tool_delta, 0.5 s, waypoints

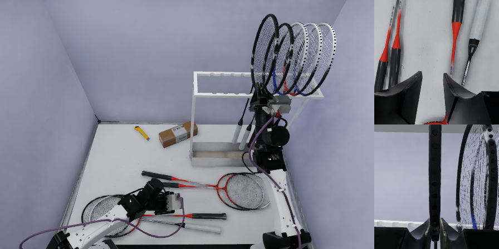R 252 490 559, -2 -59 80, 100 -2 1, 9. L -55 996 329, 70 68 22, 8 24 -97, 31. Camera 1129, 1 78 62, 100 -2 0

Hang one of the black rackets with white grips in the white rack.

R482509503497494503491 L472519515493490498499
